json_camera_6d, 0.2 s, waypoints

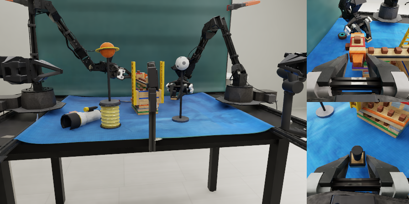R 115 -28 1145, -42 65 -64, -86 -7 50, 30. L -106 -134 1094, 92 17 37, 33 21 -92, 31. Camera 274, 0 -98 -22
{"right": {"position": [0.115, -0.028, 1.145], "rotation": [-0.276, -0.760, -0.589, -0.864, -0.073, 0.499], "gripper": 0.030}, "left": {"position": [-0.106, -0.134, 1.094], "rotation": [0.231, -0.964, -0.135, 0.330, 0.208, -0.921], "gripper": 0.031}}

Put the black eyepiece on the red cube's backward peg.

{"right": {"position": [0.060, -0.116, 1.152], "rotation": [-0.444, -0.802, -0.400, -0.732, 0.067, 0.678], "gripper": 0.019}, "left": {"position": [-0.107, -0.133, 1.094], "rotation": [0.228, -0.963, -0.142, 0.330, 0.213, -0.920], "gripper": 0.020}}
